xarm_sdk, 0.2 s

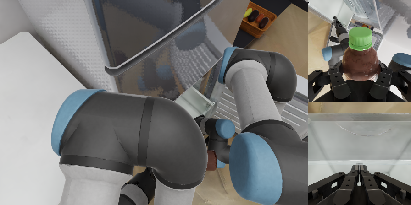R 424 -412 -437, 57 -1 -82, 1 100 0, 1. L 307 -117 -24, 11 -88 -45, 43 -37 82, 60. Camera 187 59 757, 33 -33 -89, -71 -71 0
right.set_servo_cartesian([424.2, -412.5, -437.4, -179.9, 35.1, 179.4])
right.set_gripper_position(12)
left.set_servo_cartesian([307.3, -116.8, -24.3, 118.8, 19.9, 17.8])
left.set_gripper_position(602)

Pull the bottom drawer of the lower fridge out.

right.set_servo_cartesian([397.6, -413.3, -437.1, -180.2, 33.0, 178.7])
right.set_gripper_position(0)
left.set_servo_cartesian([307.5, -116.8, -24.3, 118.8, 19.9, 17.8])
left.set_gripper_position(203)
